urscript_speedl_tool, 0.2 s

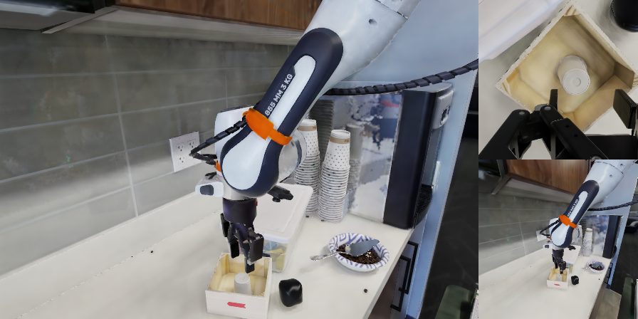R -9 419 521, 1 100 -2, 52 -2 -85, 58. Camera 526, -1 32 95, 100 4 0

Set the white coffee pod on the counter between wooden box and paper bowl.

speedl(in_tool([0.000, 0.000, 0.059, 0.00, 0.00, 0.00]), a=5)
rq_move(88)
